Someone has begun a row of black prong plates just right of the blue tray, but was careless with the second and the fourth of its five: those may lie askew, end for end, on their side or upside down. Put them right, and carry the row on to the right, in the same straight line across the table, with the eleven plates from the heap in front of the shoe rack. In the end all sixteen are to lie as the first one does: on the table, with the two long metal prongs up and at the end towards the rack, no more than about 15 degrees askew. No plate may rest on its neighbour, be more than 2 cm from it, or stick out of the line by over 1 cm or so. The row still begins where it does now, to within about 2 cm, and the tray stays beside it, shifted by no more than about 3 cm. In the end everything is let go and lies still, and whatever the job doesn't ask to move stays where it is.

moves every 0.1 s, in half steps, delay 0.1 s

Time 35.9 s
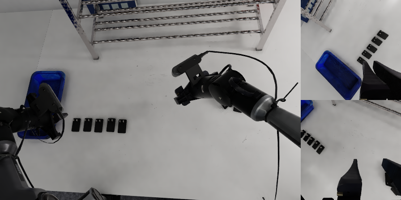C565 R510672330461583540583513554063 L413666315523587543555525420019

R648518456492548506500
R641526446492548506500
R637532438494548508500
R621536437496542508500
R605538438496538506500
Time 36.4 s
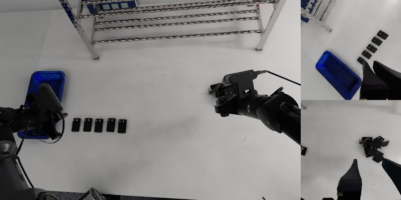C565 R537675320471584546595519525063 L413666315523587543555525420019

R564524462498524504500
R529512486500512502500
R508504502
R504502504
R504504504
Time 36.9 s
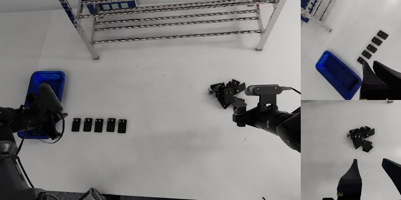C565 R547678313475584549597521512063 L413666315523587543555525420019

R504504502
R502504502
hold
hold
hold
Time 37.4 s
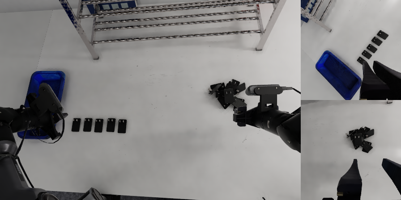C565 R547678314475583549597521512063 L413666315523587543555525420019

hold
R485506525503500488466
R473508552509500475466
R456500567517500475481
R450494569523498477500
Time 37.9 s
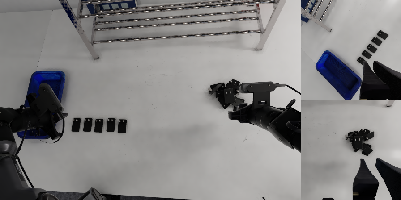C565 R545680318482584551598513513031 L413666315523587543555525420019

R464494544515500485500
R483494523508502494500
R496494508
R500496502
hold
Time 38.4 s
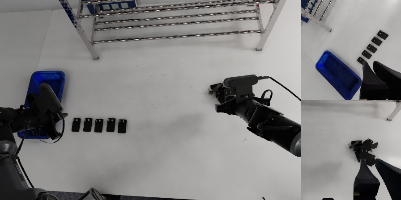C565 R540680325487580558599505515030 L413666315523587543555525420019

hold
hold
hold
hold
hold
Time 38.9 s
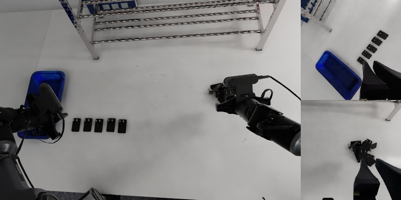C565 R540679326489581558599504514030 L413666315523587543555525420019

hold
R501508518
R502516534
R499530544
R495538546
R492536539
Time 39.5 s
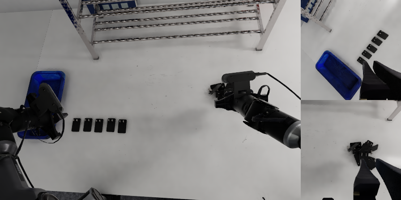C565 R540683330490581557599503513030 L413666315523587543555525420019

R494532532
R491524525
R491518519
R493508512
R496502508
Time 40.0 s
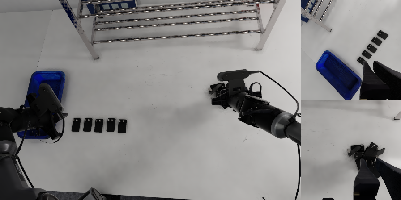C565 R539690335490581557599503514030 L413666315523587543555525420019

R498498504
R498498504
R498498504
R498498504
hold
hold
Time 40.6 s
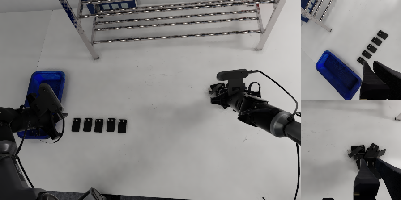C565 R538690336489581558599504514030 L413666315523587543555525420019

hold
hold
hold
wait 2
R500500500498498500479
R500500500498498500479
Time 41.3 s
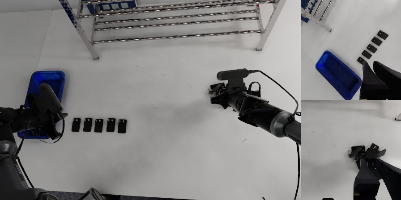C565 R538690336488581558599504514019 L413666315523587543555525420019

R500500498498498500491
R500502498500500500494
R500500498500500500493
R500500498500500500493
hold
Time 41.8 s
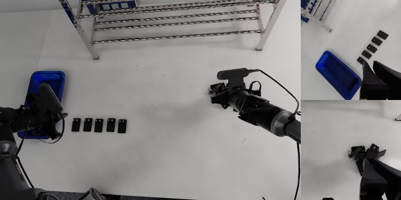C565 R538690336488581558599504515016 L413666315523587543555525420019

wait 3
R500484500
R502466502500502500490
R494432504
R486404509500504502490
R443406515492504508490
